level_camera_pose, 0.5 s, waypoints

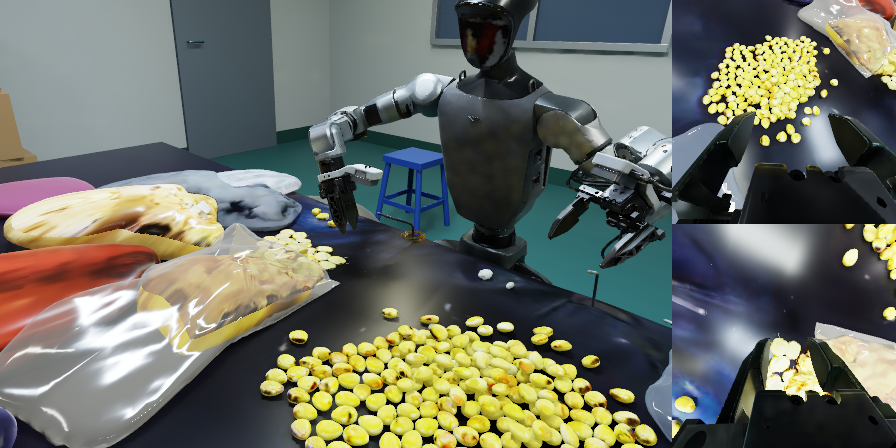R 22 356 849, 26 91 -32, -46 -17 -87, 41. L 326 274 584, -76 59 -27, -37 -5 93, 82. Camera 438, 0 38 92, 100 0 0
R506589462526591468454483413041 L581569396424559473463495593082

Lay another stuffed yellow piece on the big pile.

R500591489524596487485491402046 L581568396
